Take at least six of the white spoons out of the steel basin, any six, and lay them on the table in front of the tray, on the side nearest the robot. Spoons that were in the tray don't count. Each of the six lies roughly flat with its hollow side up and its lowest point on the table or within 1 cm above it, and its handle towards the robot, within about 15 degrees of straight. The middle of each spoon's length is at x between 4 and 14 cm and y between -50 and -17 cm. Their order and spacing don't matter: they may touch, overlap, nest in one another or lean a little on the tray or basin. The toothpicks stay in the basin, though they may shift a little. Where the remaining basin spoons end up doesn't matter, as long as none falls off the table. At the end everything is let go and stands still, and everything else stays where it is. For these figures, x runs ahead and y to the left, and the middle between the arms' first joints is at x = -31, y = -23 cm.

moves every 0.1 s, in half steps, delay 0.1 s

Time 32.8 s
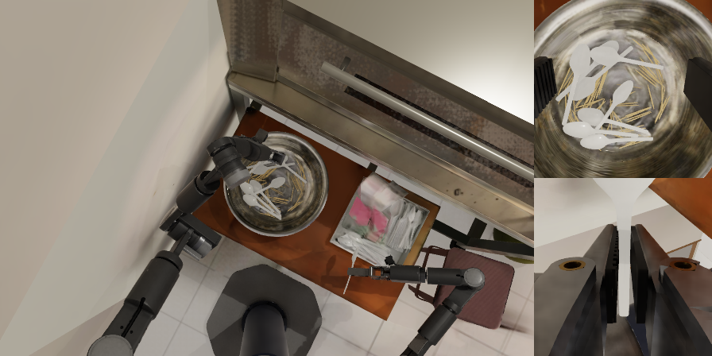C585 R566850209410543497542586472007e601825144 L506823301534594511586474455073e441802249

R545600419468492409500e506518472
R558576429478498412500e506518472
R562552445488502421500e507516474
R555532459495504433500e506514476
R546516469502506445500e506512478
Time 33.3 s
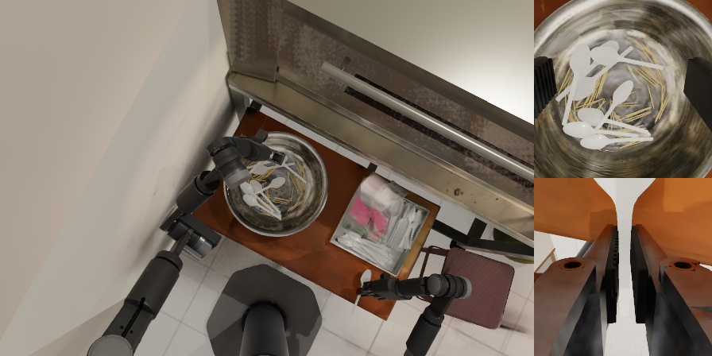C585 R580872190467592479588522457007e602830137 L506823301534594511586474455073e441802249

R532506478503504460500e506510483
R517502489504502477500e504504490
R506500498501500493500e502502495
hold
hold
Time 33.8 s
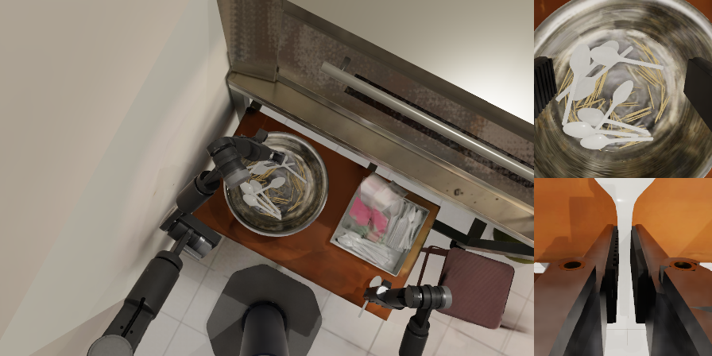C585 R586873186490598481589500454007e603831134 L506823301534594511586474455073e441802249

hold
hold
R501506502
R503512503
R504518505
R505524507
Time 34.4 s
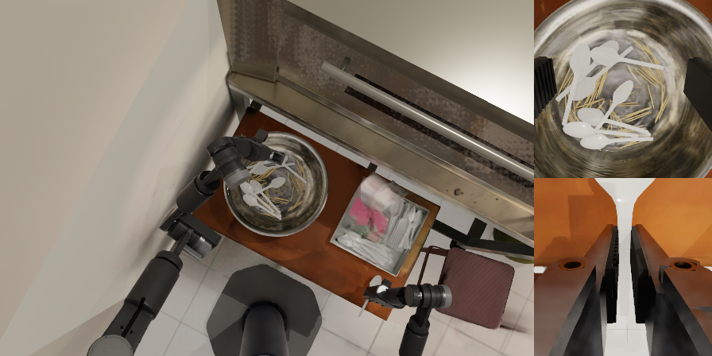C585 R587875187490598481589500454007e603831134 L506823301534594511586474455073e441802249

R504516505
R503516501
R501520504
R503516501
R501512497
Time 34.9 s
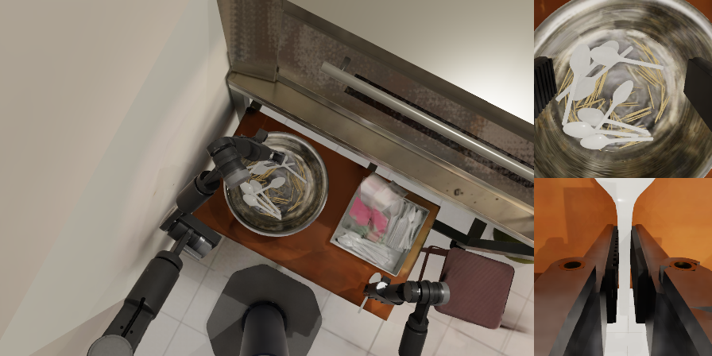C585 R587880188490598481589500454007e603832133 L506823301534594511586474455073e441802249

R499506498500500500512
R500500500500500500512
R501494502500500500509e513496501
R501490502e514494503
R506482504502500499540
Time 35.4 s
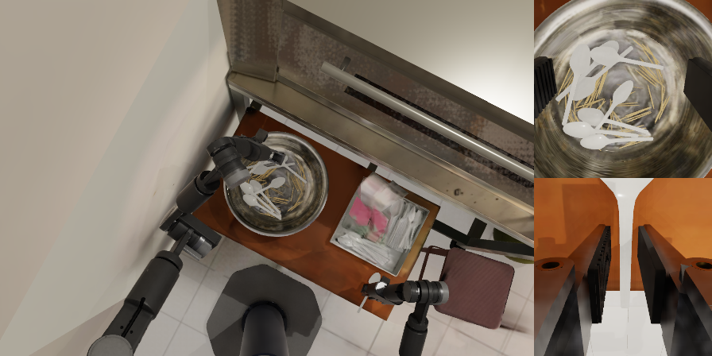C585 R587880188490598481589500454017e604832133 L506823301534594511586474455073e441802249

R504474505500500500540
R503482503500500500540
R503482507502500499527
R502476506500500500516
R502482506500500500507
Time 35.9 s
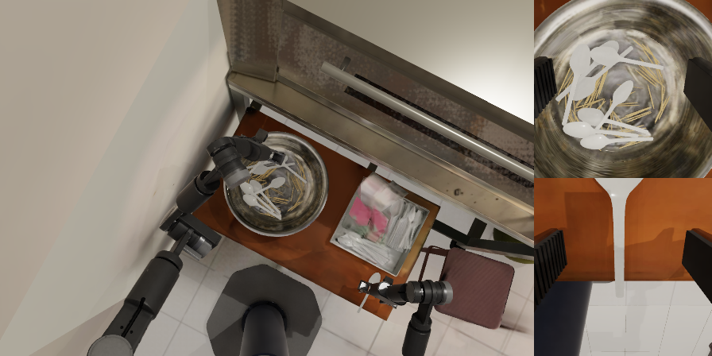C585 R589876189491598480589499454070e606830135 L506823301534594511586474455073e441802249

R502482506
R502476506
R502482506
R501488504
R501486504
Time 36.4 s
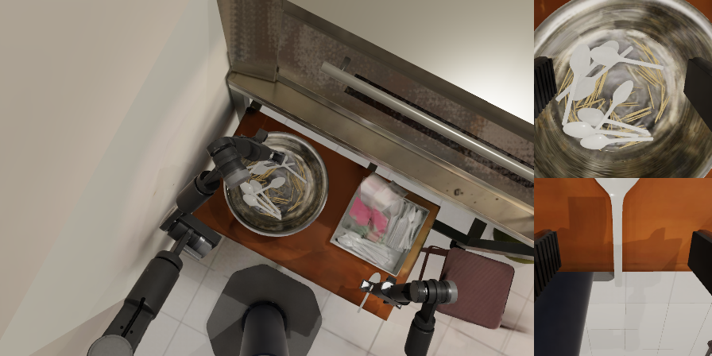C585 R590871190491598480589499454073e607828137 L506823301534594511586474455073e441802249

R501490504
R499498503
hold
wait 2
R498500501500500504500e500500500
R489504504497498519500e501498502
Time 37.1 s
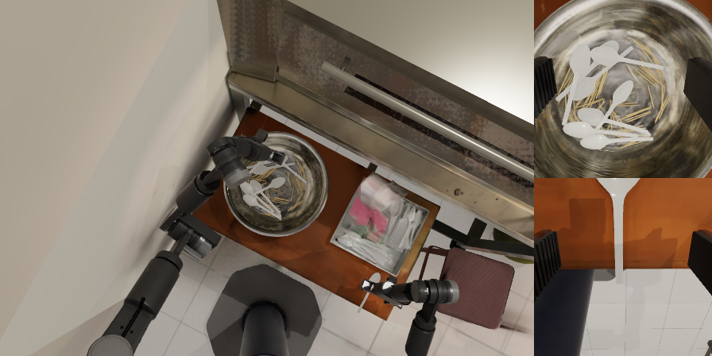C585 R590869190490598481589500454073e607827139 L506823301534594511586474455073e441802249

R476504510495494536500e503498503
R466498518499494552500e506496504
R462488530505498567500e509498505
R461470543512502579500e509496507
R470446559523508585500e512494508
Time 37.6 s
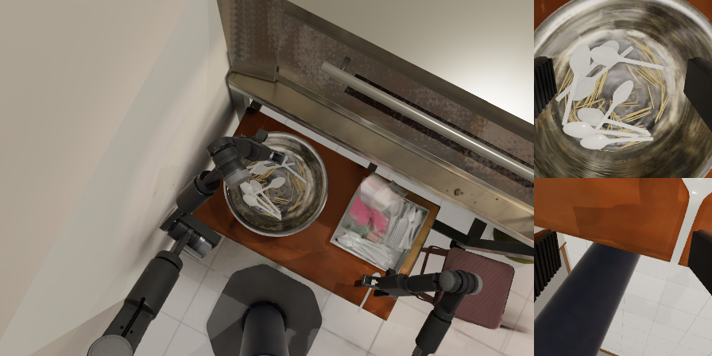C585 R580867196448583481582542460073e608827140 L506823301534594511586474455073e441802249

R487422576533516588500e516494507
R513404585541524587500e517494506
R544394588548534582500e516496502
R572392583550542572500e515498500
R589404568546542561500e514498499
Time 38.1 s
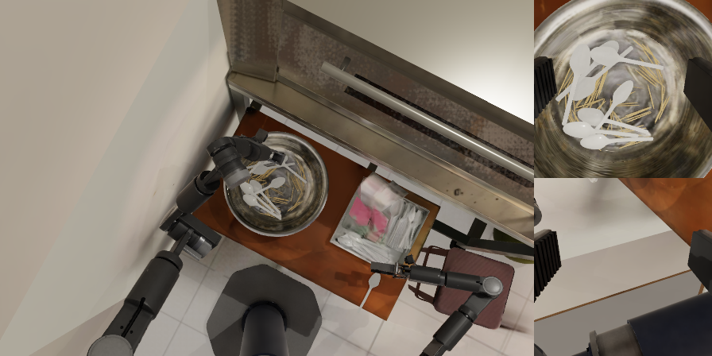C585 R582843218404521518517597481073e611825141 L506823301534594511586474455073e441802249

R592422552539540549500e515496500
R581444535527532536500e511498500
R552468518517520521500e508498499
R522488506506508509500e502500499
R504498500
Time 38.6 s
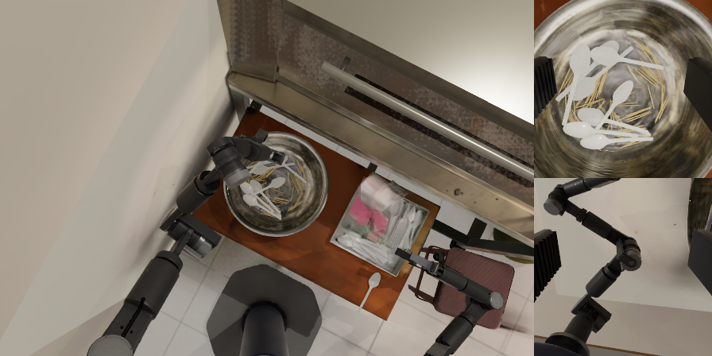C585 R600827228413480544481598509073e614825141 L506823301534594511586474455073e441802249

R503500501
hold
hold
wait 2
L497502499498498501500e500502500
L494510496496492501500e501506497
